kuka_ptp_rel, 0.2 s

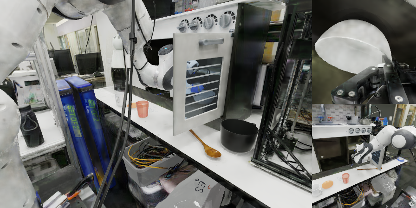R joints 16 39 -9 -105 12 188 -26, 803 83 128, 71 1 -71, -28 92 -27, 4. Camera 63 -335 384, 67 65 -35, 69 -73 -3

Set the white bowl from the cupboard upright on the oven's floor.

PTP_REL {A1 0.00, A2 0.10, A3 0.01, A4 0.03, A5 0.00, A6 0.07, A7 0.01}
GRIP(0.2)
